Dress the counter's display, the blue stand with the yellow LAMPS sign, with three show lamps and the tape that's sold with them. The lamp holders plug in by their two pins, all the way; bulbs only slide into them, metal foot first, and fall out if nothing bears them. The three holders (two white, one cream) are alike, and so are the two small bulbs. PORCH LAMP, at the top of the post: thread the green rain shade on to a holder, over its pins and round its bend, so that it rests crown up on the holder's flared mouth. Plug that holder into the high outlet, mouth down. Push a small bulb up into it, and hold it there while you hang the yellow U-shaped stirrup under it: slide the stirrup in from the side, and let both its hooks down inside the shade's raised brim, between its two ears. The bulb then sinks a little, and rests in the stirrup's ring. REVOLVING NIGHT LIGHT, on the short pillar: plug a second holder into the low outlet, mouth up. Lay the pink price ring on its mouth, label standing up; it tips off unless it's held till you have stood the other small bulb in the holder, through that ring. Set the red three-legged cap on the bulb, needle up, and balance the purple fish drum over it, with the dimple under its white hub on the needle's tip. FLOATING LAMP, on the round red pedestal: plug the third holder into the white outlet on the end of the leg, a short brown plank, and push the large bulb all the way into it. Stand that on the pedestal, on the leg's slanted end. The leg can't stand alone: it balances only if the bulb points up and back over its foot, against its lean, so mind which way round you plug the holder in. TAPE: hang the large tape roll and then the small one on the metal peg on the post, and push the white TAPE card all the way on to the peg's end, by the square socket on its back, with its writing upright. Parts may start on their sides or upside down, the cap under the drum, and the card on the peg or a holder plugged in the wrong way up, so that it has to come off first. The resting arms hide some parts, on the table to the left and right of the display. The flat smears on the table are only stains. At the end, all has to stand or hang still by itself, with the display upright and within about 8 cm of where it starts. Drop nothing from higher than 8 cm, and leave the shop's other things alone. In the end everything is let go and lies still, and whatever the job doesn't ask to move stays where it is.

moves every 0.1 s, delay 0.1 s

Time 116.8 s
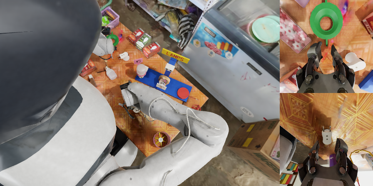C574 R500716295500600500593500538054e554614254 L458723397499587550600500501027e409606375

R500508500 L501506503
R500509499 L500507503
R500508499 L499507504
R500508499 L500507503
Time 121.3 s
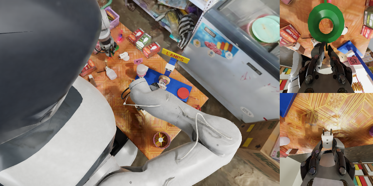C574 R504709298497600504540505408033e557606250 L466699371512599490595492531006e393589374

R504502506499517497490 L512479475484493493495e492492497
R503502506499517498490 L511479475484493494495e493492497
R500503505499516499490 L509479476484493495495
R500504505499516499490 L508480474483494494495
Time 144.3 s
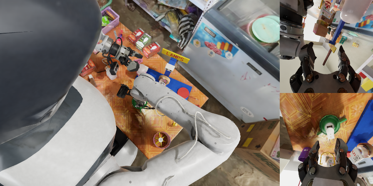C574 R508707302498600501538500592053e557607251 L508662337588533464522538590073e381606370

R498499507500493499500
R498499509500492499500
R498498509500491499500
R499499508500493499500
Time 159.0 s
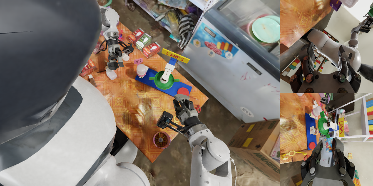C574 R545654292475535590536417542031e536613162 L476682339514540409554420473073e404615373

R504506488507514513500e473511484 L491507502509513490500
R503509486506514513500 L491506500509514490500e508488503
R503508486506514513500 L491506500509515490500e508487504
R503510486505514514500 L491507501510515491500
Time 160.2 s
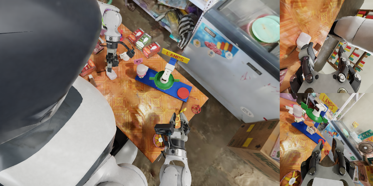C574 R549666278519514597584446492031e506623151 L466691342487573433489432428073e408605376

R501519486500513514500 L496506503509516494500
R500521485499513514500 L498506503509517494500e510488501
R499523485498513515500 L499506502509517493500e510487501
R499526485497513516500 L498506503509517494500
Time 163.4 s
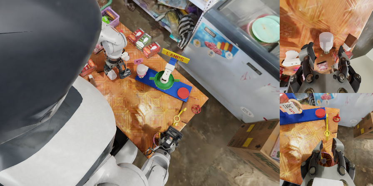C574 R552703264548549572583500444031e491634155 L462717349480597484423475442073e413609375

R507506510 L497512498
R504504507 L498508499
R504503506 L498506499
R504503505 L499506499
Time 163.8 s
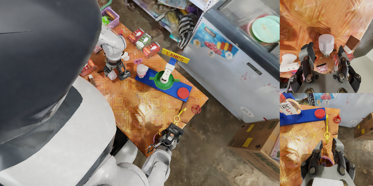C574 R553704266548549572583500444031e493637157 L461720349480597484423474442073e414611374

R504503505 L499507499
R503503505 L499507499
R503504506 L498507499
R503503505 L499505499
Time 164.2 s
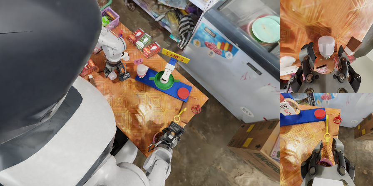C574 R555706269548549572583500445031e494639158 L461723348480597484423474442073e414612374

R502501502500500500469 L500503500500500500460
R501500500500500500469 L500501500500500500460
R500500500500500500482 L500500500500500500460
R500500500500500500492 L500500500500500500460
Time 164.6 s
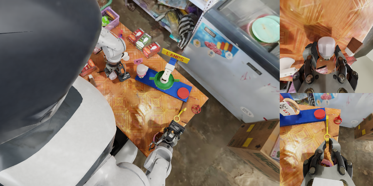C574 R555706269548549573583500445009e494640159 L461724348480597484423474442052e414613374

R500500500500500500492 L500500500500500500460
R500500500500500500492 L500500500500500500460
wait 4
L500485500
L500470500
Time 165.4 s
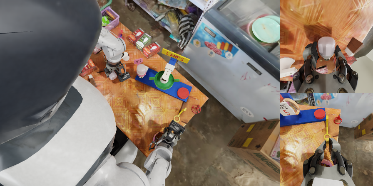C574 R555706269548549573583500444009e494640159 L460722348479597484423474442052e414612374

L499469497498496501490
L498475494497491502490
L495483492495487504490
L494487490493484505490
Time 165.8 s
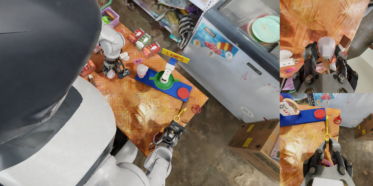C574 R555706269548549573583500444009e494640159 L459712345477595477431468435052e410607375

L493490491493483505490
L494490493494482506490
L496490492493482506490
L497490492492483505490
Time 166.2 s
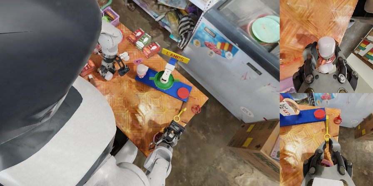C574 R555706269548549573583500444009e494640159 L456708340477589460452454425052e407606375

L497490493492483505490
L498491492492483506490
L500492492492483505490e488505498
L501492492491483505490e487506498
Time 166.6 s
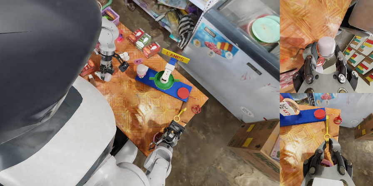C574 R555706269548549573583500444009e494640159 L456704336482582445475442422052e404606375

L502492492490483505490
L504492492491484505490
L506492493491484505490
L507492493490484504490
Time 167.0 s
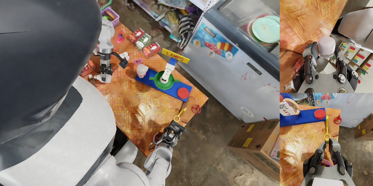C574 R555706269548549573583500444009e494640159 L458700331493570429500429430052e400609374

L508493494490483504490
L509494493489483504490
L510494493489484504490
L511494494489484504490
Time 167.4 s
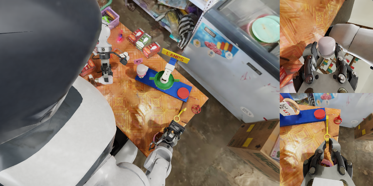C574 R555706269548549573583500444009e494640159 L461698328505559419517420442052e397610374

L513493494489484504490
L513494494489484504490
L513494494489484503490
L513494494489484503490
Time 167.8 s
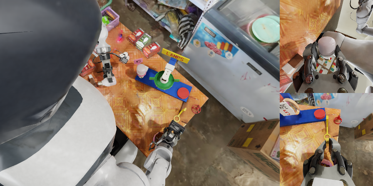C574 R555706269548549573583500444009e494640159 L467695325521546414532413462052e395613373

L514494494488484503490
L514494494488484503490
L514495494489484504490
L514494493489485503490e488511494
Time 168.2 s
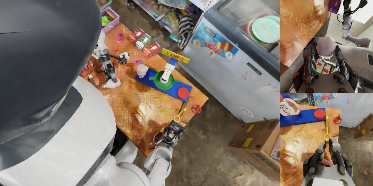C574 R555706269548549573583500444009e494640159 L473693323540533415543411486052e392616371

L514492491488485503490e488512493
L515493492487484503490
L516494493487485503490
L517495493487486503490
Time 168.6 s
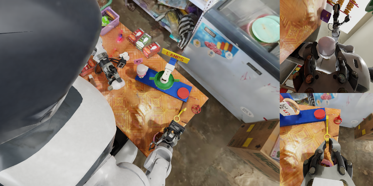C574 R555706269548549573583500444009e494640159 L480691320558521421548413512052e389620369

L518495492486487503490
L518495491486487503490
L519496492486487503490
L519496493486487503490
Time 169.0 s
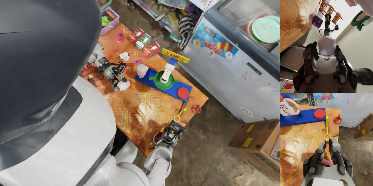C574 R555706269548549573583500444009e494640159 L487690318572510431547420538052e389625367

L520496493486486503490
L519496493486486503490
R500487500 L519496492486487503490
R500474500 L519496492486487503490
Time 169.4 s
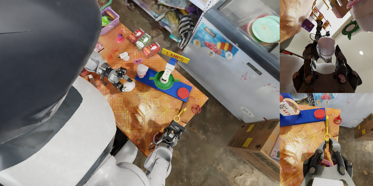C574 R555703269548550572583501444009e495639158 L496690317586502449539434564052e390631364

R499466508500496500492 L520495492486487503490
R498467514500493500492 L520496492486487503490
R497470523501489499492 L519496493486488503490e499518487
R496474529501486499492 L518496493487490503490e499517487
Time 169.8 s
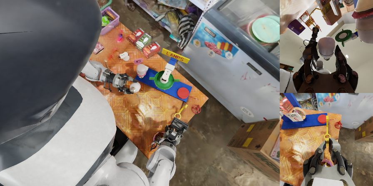C574 R554693274541551576588501452009e499637157 L503690315593499464530448580052e391636361

R499479524501488498492 L513496496490492502490
R499478524501488498492 L516496496490493501490
R497477527500487499492 L522498497487492502490
R499478524501489498492 L519498497489494501490
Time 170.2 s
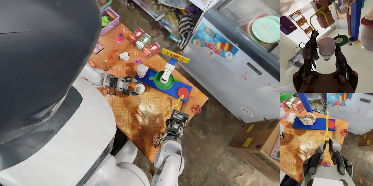C574 R553685285525550583595501470009e510637160 L511689313597497477521465591052e393643356

R498478525502488498492 L519500499490494501490
R496478528501486500492 L523502500487493502490
R500481523500489499492 L520500498489494502490
R500480523501489498492 L520500498490494502490
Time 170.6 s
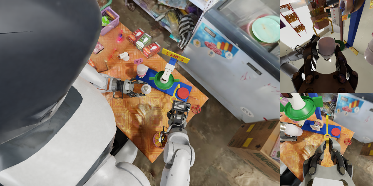C574 R551678293513550586599501485009e520638164 L518690313599497485514478597052e397648352

R497481524501488499492 L521501499488494502490
R500480523501489498492 L520500498489495501490
R500484519500492499492 L518499501492497501490
R500487515500494499492 L517498503495499501490
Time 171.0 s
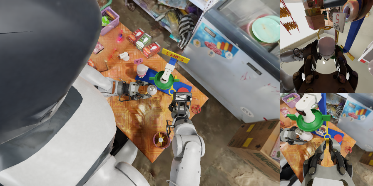C574 R550672301500550587600501500009e529639170 L525691312600499492508493599052e401651349

R500489512501494499492 L516497504496500501490
R500491510501495499492 L514497504497501501490
R501494508500497500492 L511497503498501500490e503503496
R500494507500497500492 L509497503498500500490e502504495
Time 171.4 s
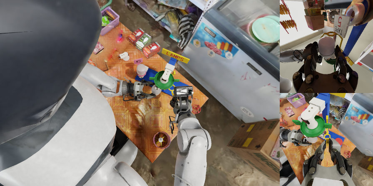C574 R549669305494550586600501507009e533640174 L531690313600500490510497599052e404652348

R500495506 L508498503
R499495506501498500492 L508498502498500501490
R498495506501497500492 L508498502498500501490
R500496505 L506497502
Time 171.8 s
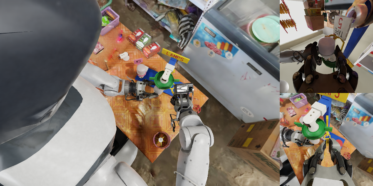C574 R549667307491550586599500511009e535641176 L533690313600501491509500600052e405653347

R500497503 L504498502
L502498502
L502498502
L501498502
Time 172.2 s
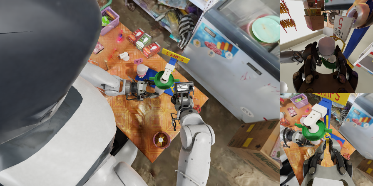C574 R549667308490549586599500511009e535641177 L534690313600501491509500600052e406653347

L501498501
L501498501
L501498501
L501498501
L501498501
L501498501
L501498501
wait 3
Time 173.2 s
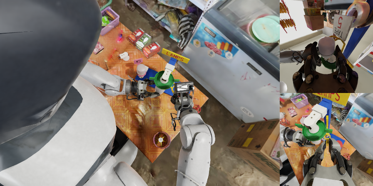C574 R549667308490549586599500511009e535641177 L534690314600501491509500600052e406653347

hold
L501499502
L502499505
L503498506
L503499507
L503500508
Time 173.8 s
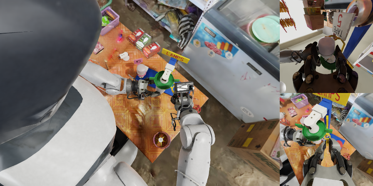C574 R549667308490549586599500511009e535641177 L535688315600500490510501600052e406653347

L502501508501500500490
L502501508
L502500509502499500490
L502499508
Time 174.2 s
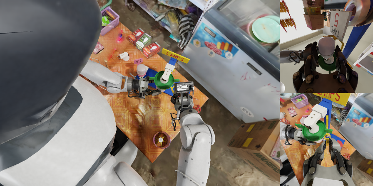C574 R549667308490549586599500511009e535641177 L537688317600500490510500600052e407652348

L501498506
L500497504
L500495503
L500494501
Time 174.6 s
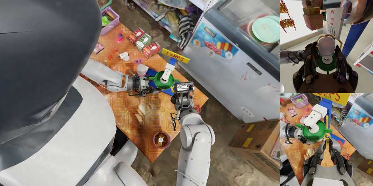C574 R549667308490549586599500511009e535641177 L537687318600500491509499600052e407652349

L500493501
L500493501
L500493502
L499493502
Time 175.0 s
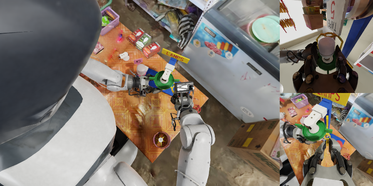C574 R549667308490549586599500511009e535641177 L537684318600500491509499600052e406651350

L499493501
L500493500
L500493500
L500493501
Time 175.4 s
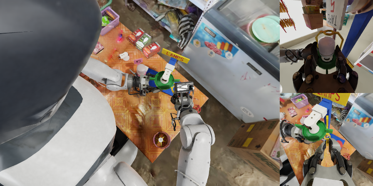C574 R549667308490549586599500511009e535641177 L537682318600501491509499600052e406650351

L500493501
L499492501e495501499
L499493501e495501498
L499497501
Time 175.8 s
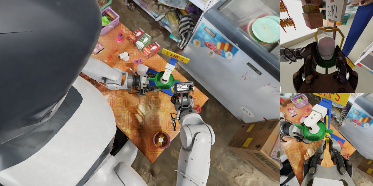C574 R549667308490549586599500511009e535641177 L537679318600501491509499600052e405650351

L500498501
L500498501
L500498501
L500498501
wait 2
R498499500
R496497500
R495497500
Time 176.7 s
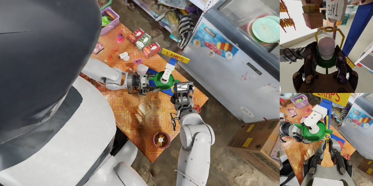C574 R548666308490549587599500511009e535641177 L537679318600501491509499600052e404650351

R495500499
R494501498
R494501498
R494501498
